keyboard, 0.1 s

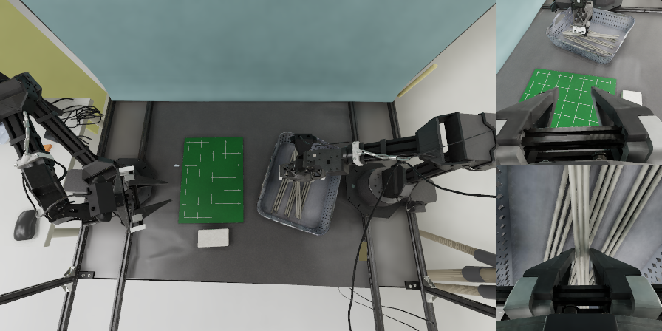R 182 772 172, 5 100 -1, 100 -5 -3, 18. L -216 543 83, 84 46 29, 27 12 -96, 40. Camera 809, 0 96 27, 100 0 0

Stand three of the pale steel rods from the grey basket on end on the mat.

R> r17 x8 L> x1
